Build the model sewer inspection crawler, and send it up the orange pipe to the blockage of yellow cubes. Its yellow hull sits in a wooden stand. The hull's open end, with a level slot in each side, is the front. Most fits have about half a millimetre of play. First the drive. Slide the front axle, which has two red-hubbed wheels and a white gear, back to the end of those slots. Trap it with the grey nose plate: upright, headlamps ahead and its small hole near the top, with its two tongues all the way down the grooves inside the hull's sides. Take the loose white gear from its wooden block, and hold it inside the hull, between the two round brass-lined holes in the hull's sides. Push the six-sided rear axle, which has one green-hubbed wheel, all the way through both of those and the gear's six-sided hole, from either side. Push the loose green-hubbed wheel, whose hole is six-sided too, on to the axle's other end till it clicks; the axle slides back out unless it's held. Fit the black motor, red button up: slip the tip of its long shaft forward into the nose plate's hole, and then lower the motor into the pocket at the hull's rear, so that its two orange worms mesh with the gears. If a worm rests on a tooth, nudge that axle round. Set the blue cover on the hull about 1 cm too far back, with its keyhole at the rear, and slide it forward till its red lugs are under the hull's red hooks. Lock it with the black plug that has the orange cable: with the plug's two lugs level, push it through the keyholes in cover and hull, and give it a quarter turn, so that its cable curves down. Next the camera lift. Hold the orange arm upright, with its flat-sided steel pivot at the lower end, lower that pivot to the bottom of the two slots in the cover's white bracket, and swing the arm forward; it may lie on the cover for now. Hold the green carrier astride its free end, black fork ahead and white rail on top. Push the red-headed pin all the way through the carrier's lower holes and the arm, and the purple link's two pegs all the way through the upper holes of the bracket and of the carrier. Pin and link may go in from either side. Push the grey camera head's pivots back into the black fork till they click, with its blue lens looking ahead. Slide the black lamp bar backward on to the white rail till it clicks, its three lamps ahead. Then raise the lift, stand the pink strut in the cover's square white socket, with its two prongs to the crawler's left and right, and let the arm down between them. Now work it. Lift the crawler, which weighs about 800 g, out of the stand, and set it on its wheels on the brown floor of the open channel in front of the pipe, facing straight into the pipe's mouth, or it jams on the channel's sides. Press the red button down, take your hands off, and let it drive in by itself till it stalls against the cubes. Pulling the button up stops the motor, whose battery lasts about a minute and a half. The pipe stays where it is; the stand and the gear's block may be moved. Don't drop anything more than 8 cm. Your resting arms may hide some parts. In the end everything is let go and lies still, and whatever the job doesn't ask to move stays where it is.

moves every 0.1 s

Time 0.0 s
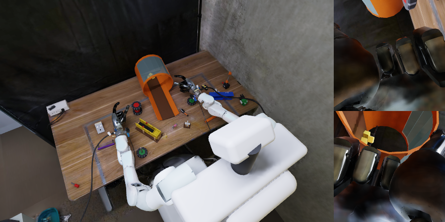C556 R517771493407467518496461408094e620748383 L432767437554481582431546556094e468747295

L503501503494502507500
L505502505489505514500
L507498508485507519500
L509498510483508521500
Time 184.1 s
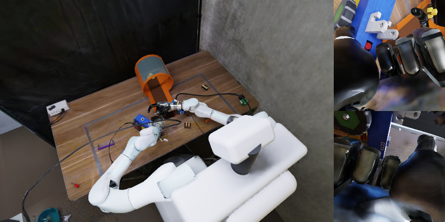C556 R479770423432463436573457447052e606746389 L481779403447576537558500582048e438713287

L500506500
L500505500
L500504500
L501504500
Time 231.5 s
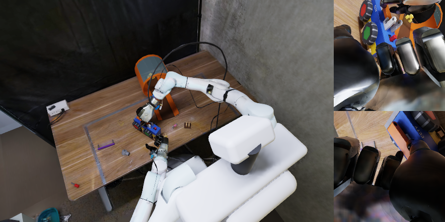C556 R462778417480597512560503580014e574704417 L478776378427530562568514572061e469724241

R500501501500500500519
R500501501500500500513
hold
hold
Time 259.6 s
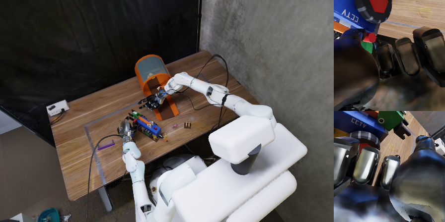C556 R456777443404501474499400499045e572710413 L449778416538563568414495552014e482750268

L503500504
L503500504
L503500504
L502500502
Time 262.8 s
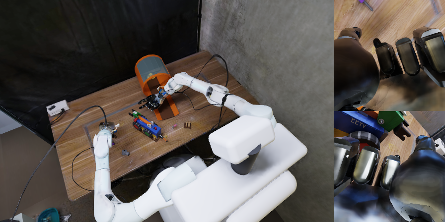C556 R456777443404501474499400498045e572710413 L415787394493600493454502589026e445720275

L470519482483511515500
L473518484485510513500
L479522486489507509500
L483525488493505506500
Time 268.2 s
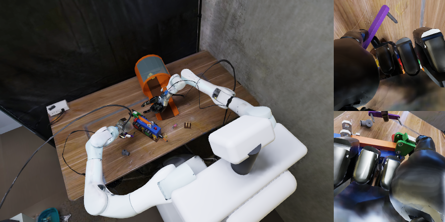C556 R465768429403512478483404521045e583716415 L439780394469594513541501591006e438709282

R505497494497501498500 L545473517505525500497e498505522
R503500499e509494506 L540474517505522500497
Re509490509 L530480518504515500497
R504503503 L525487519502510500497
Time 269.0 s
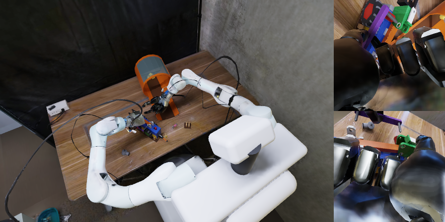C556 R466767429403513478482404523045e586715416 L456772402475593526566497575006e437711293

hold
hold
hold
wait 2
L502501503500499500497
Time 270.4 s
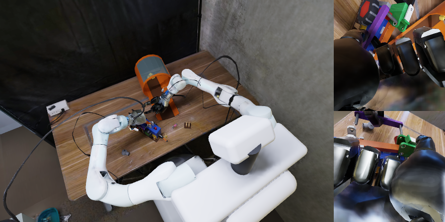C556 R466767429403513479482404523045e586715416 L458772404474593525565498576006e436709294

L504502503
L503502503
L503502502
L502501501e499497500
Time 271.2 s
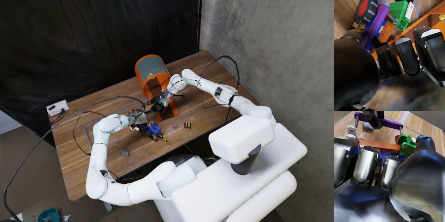C556 R466767429403513479482404523045e586715416 L458772405474593525565498576006e436709295

L503501499500500498497
L504501498499501497497
L502501498
hold
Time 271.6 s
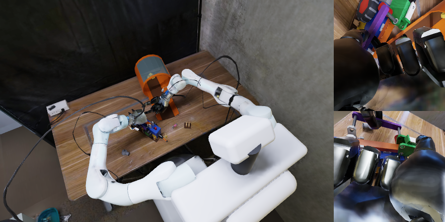C556 R466767429403513479482404523045e586715416 L459773405476594524565497576006e436709296

hold
hold
L501502499
L502503499501500500497
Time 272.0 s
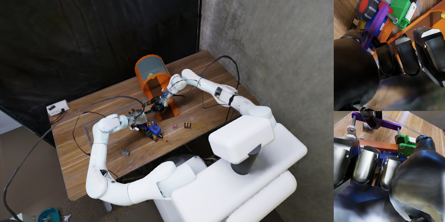C556 R466767429403513479482404523045e586715416 L459772405477594524565497576006e436709296

L501503499
L499502499
L498500500
L498500500
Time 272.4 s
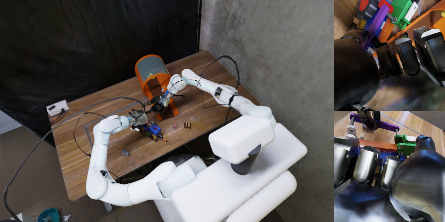C556 R466767429403513479482404523045e586715416 L460773404477594525566496575006e436709295

L498500500
L497500500
L498500500
hold
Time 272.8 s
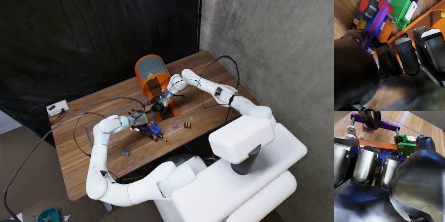C556 R466767429403513479482404523045e586715416 L460773404477594525565496576006e436709295

hold
hold
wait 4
L499500500
L499499500500499500497
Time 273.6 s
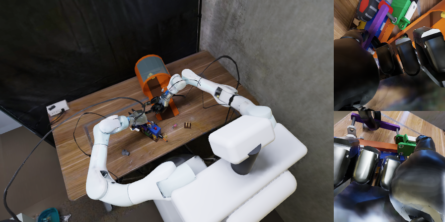C556 R466767429403513479482404523045e586715416 L460773404476594525565496576006e436709295

L500499500500497500497
L502500500500496500497
L505501501500495500497
L506501503500494500497
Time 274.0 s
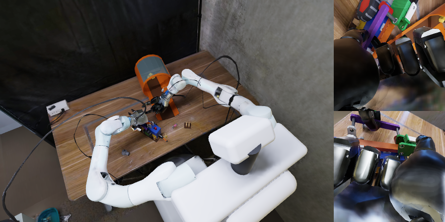C556 R466767429403513479482404523045e586715416 L460773405475594524560496580006e436710293

L506501505500496500497
L505500505
L504500505
L505500505
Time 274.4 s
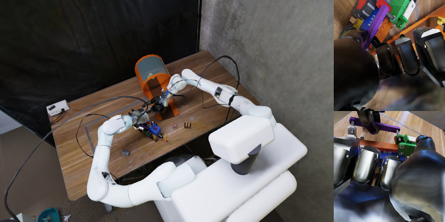C556 R466767429403513479482404523045e586715416 L462773407474594523558496581006e437711294

L505500506
L505500505
L504500504
L504500504
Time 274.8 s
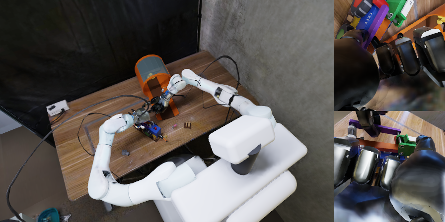C556 R466767429403513479482404523045e586715416 L463773408474594523558496581006e437712295

L504500504
L504500504
L503500504
L503500504
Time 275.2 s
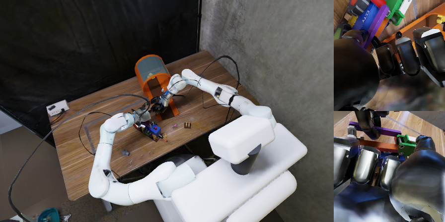C556 R466767429403513479482404523045e586715416 L464773410474594523558496581006e437712297

L503500503
L503500503
L503500503
L502500502
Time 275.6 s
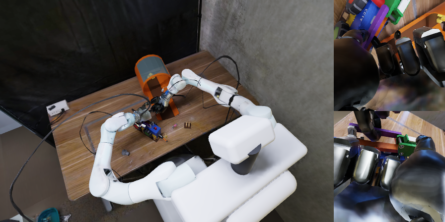C556 R466767429403513479482404523045e586715416 L465773410474594523558496581006e438713298

L502500501
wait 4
L501500501500501499517
L501500500500501499517
L500500500500500500511
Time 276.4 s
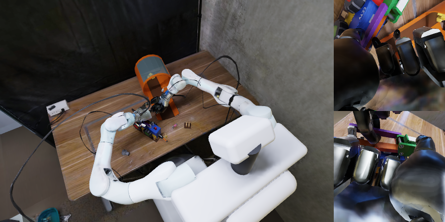C556 R466767429403513479482404523045e586715416 L465773411475594523559496581016e438713298

hold
hold
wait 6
L500483499
L499466499
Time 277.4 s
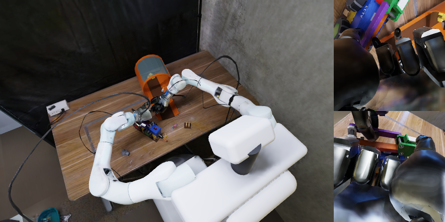C556 R466767429403513479482404523045e586715416 L466770410475594522558496581017e437711298

L489461491494497501523
L479467480486493501523
L470494470480490502512
L466517466477489503500
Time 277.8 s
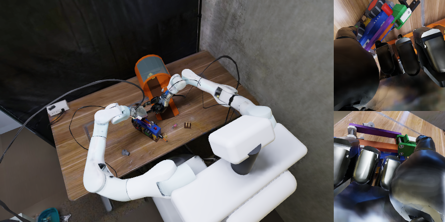C556 R466767429403513479482404523045e586715416 L458762400474597498550515586039e434704301

L468535462476489502500
L471540464477489501500
L475544466478490500500
L477545469479490500500
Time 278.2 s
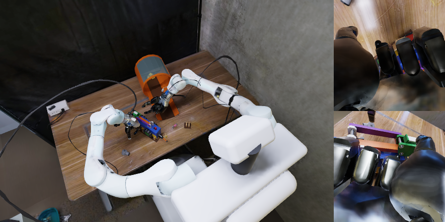C556 R466767429403513479482404523045e586715416 L447778386476590465537542583039e435704305

L481543473483492500500
L485540477487494500500
L488534481492496500500
L492531483495498500500
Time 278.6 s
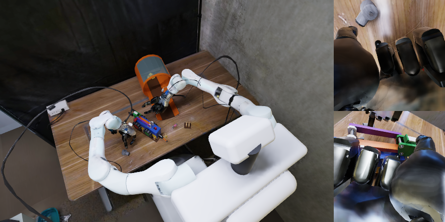C556 R466767429403513479482404523045e586715416 L440793377479584449530555578039e436707310

L497517490e500500502
L501506496e499497502
hold
hold
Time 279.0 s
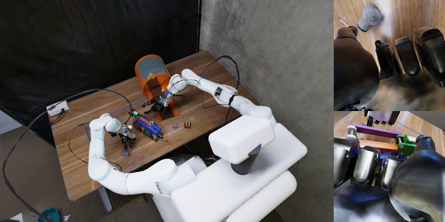C556 R466767429403513479482404523045e586715416 L440796375479583448530556577039e437708309

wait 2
L499507497500500500496
L498513493
L497515489
L497512491500499500500
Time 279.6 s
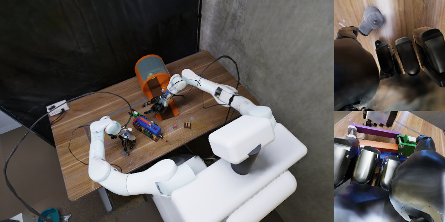C556 R466767429403513479482404523045e586715416 L439800373479583448530556577038e437709308

L498509494
L498507495500499500494
L499506496500500500494
L498507496
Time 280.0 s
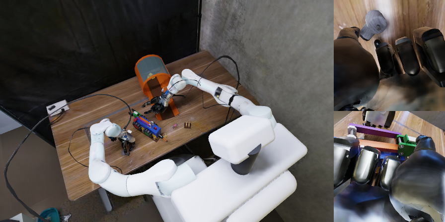C556 R466767429403513479482404523045e586715416 L439803371479583448529556577032e437709307

L498507496
L498507495
L499504497
L499502498500500499469
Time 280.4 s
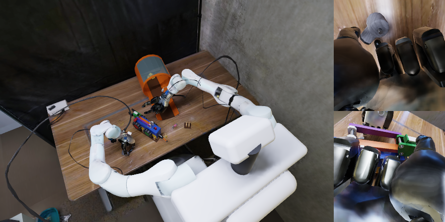C556 R466767429403513479482404523045e586715416 L438805370480583448530556577026e437710307

L499500499500500500469
L499501500500500500483
L499501500500500500483
L499500500500500500483
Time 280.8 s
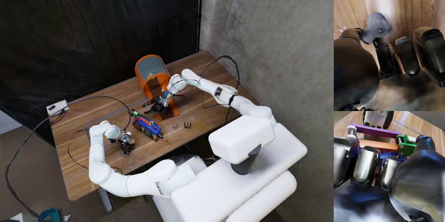C556 R466767429403513479482404523045e586715416 L438805370480583448530555578020e437710306

hold
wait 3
L500481501500499500490
L500462501499498500490
L497445511498491496490
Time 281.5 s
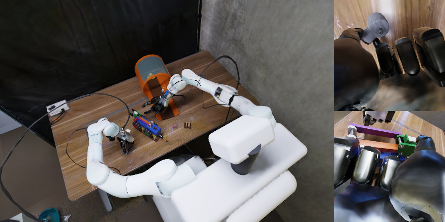C556 R466767429403513479482404523045e586715416 L438798370482583447529556577020e436708305

L496439517497485493490
L491442524495479492490
L490446526493475490490
L492453528493473489490e497475520
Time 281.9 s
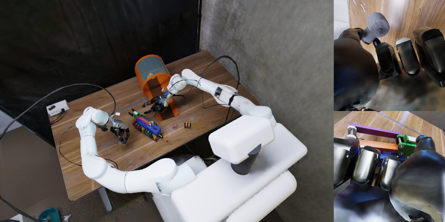C556 R466767429403513479482404523045e586715416 L438773380514578439513560579020e434699311

L492457528493473489490e497474518
L490462526492474490490
L492465527492474489490
L492470526492474489490
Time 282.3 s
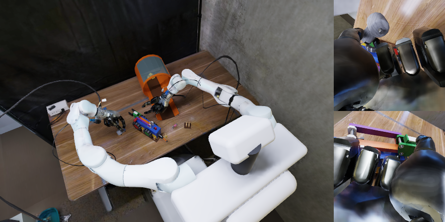C556 R466767429403513479482404523045e586715416 L436758391550565443495568573020e434690318

L491474524492473490490
L492479524492473489490
L494480526493473488490
L495485526492474488490
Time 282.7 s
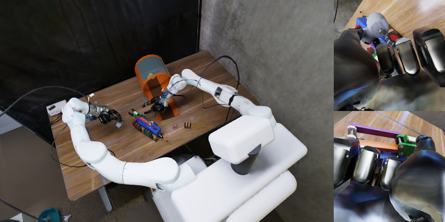C556 R466767429403513479482404523045e586715416 L433750401578549461481578560020e434686320

L495486527493474488490
L496490528493474488490e499492499
L496493527493473488490e498492496
L494501523491474489490
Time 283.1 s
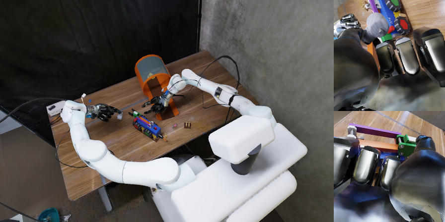C556 R466767429403513479482404523045e586715416 L431746413595530491476587542020e434685320

L495502523492474488490
L496506525493474488490
L497509524493474488490
L498513524492474488490
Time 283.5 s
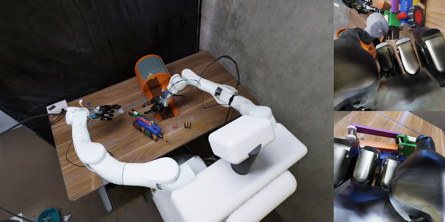C556 R466767429403513479482404523045e586715416 L429749423595514526479595524020e433687318

L498516523492475488490
L498521524493475487490
L498525524493474487490
L499530523492475488490
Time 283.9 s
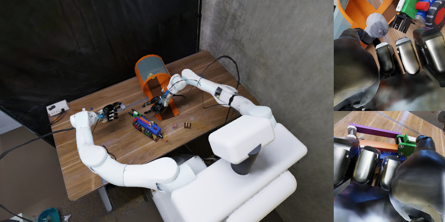C556 R466767429403513479482404523045e586715416 L427757433580503559491599508020e434692318

L499533522492476489490
L501537519494480490490
L501541514495483492490
L502538506496489494490
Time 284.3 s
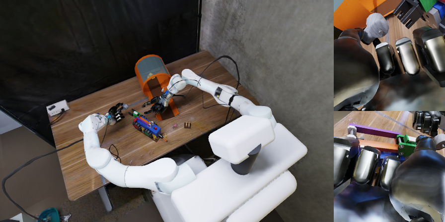C556 R466767429403513479482404523045e586715416 L427769440563499578502600499020e436700319

L506532500498494497490
L502517499499497499490
L502506499
hold
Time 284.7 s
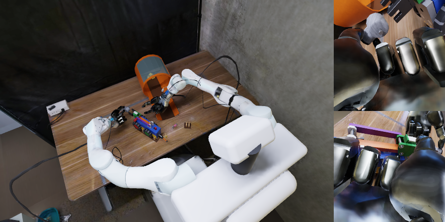C556 R466767429403513479482404523045e586715416 L428778440559500581505600497020e438704319

L500498501
L501498501
L500498501
hold
hold
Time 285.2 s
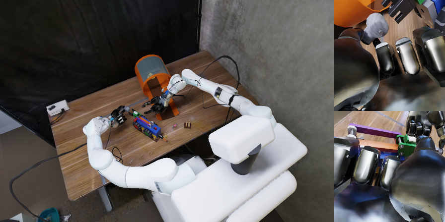C556 R466767429403513479482404523045e586715416 L428777440559500581505600497020e438704319

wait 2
L503500499
L505501498499501500490
L504502497
L502502497
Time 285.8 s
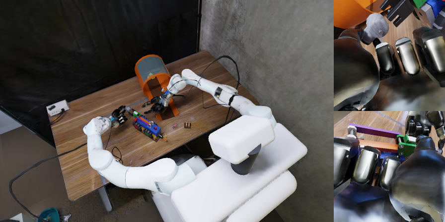C556 R466767429403513479482404523045e586715416 L430777440559500580505600497020e437704318

L502501497
L503501497
L503501497
L503501497
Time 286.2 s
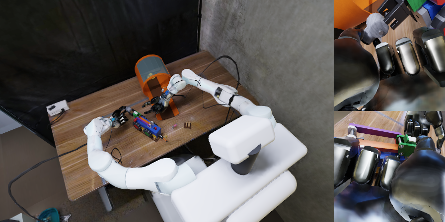C556 R466767429403513479482404523045e586715416 L431777439560500580505600496020e437704316

L503501496
L505501495
L505501495
L504501496
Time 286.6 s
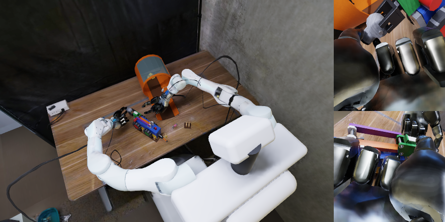C556 R466767429403513479482404523045e586715416 L433777437560500580505600496020e436704314

L503501497
L502501498
L502501497
L503501497
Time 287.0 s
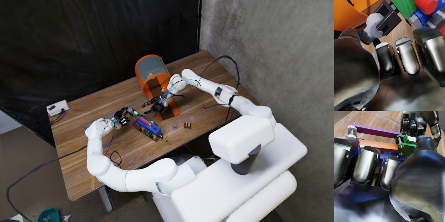C556 R466767429403513479482404523045e586715416 L434777437560500580505600496020e436704312

L503501497
L504501497
L503501497
L504501496
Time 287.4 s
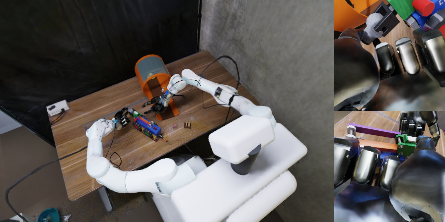C556 R466767429403513479482404523045e586715416 L435777436559500581504600496020e436704310

L504501496
L505502496
L506502497
L505502498
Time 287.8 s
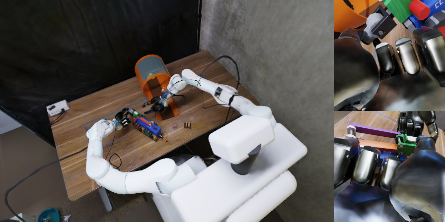C556 R466767429403513479482404523045e586715416 L436777435559500580505600496020e435704309

L502502499
hold
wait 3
L501501499500500500518
L501501499500500500518
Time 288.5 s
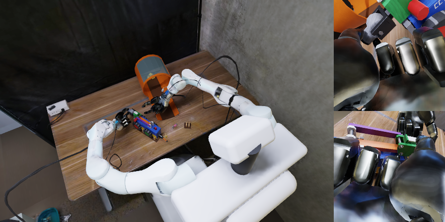C556 R466767429403513479482404523045e586715416 L436777435559500580505600496020e435705309

L501500499500500500513
L499500500
hold
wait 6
R516504510507499500500 L491493488
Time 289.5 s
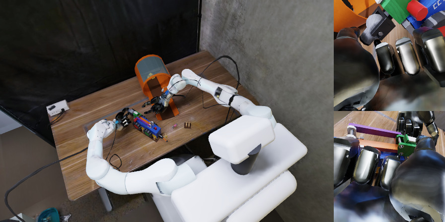C556 R466767429403513478482404521045e588715416 L436777434559500580505600496031e435704308

R532507520515498501500 L483485477
R548511531520498501500 L478482472
R555512534522497501500e560498505 L482481476
R559513535524498500500e563494502 L491488486
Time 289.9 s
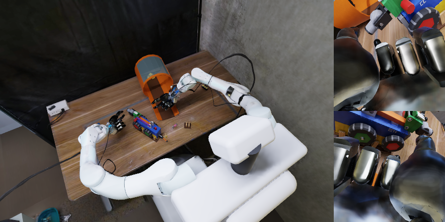C556 R484771441404517479484402493045e606716418 L428771424559500581505600496032e433700301

R561515535525498498500 L497495496
R561517532524497497500 L503498500
R560515533524498497500 L502498500
R560514533524499495500 L502499500
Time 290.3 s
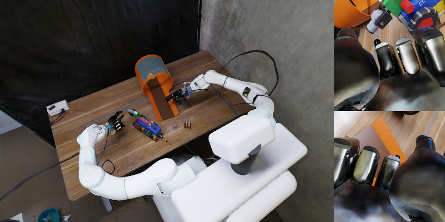C556 R506777456405528484481411458045e627712415 L428771424559500581504600496032e433699300

R561515531523499494500
R560515531522500492500
R561516532521501489500
R560515532520502487500
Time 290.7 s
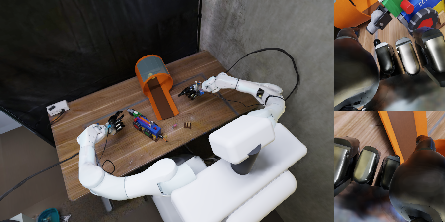C556 R527781468409540494473429435045e642707410 L428771424559500581505600496032e433699300

R559515532519503486500
R558516530517504483500
R558517530516505481500e509501492
R556515531515506479500e502507495
